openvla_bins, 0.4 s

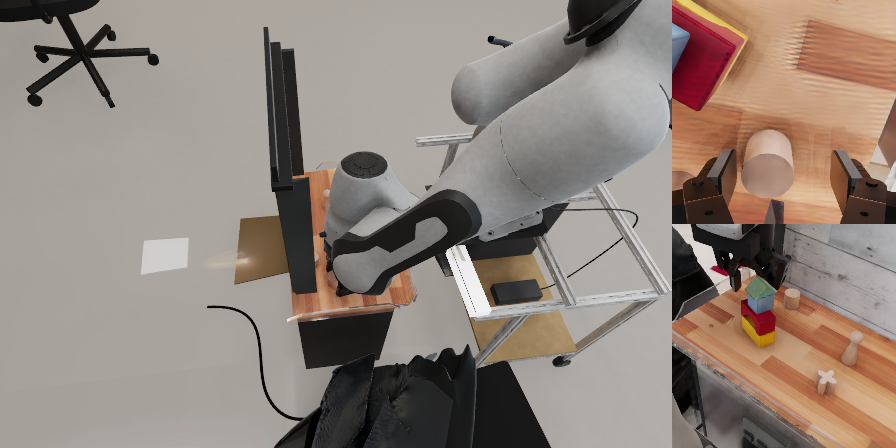R 1 114 880, -12 62 77, 34 76 -56, 53. Camera 819, 1 -57 -82

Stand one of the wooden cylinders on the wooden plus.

128 128 128 128 128 128 159
